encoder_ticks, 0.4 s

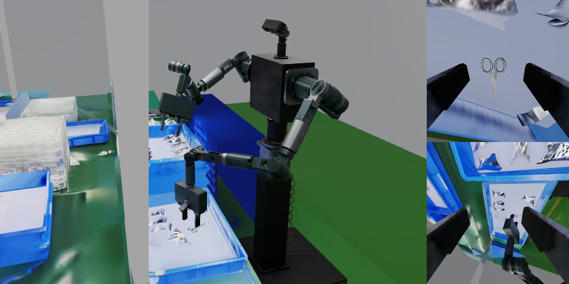R joints -31 96 52 -82 28 107 141, 535 -20 374, 35 19 -91, -94 8 -34, 70. L joints -126 -78 150 -75 -36 86 -73, 528 258 62, 0 0 -100, 41 -91 0, 71. Camera 947 1675 949, -32 -88 -34, -94 34 0
1692,3146,2643,1118,2367,3265,3648,70,616,1164,3751,1199,1633,3026,1214,71

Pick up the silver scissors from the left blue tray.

1692,3146,2643,1118,2367,3265,3648,70,628,1165,3752,1214,1639,3005,1222,61
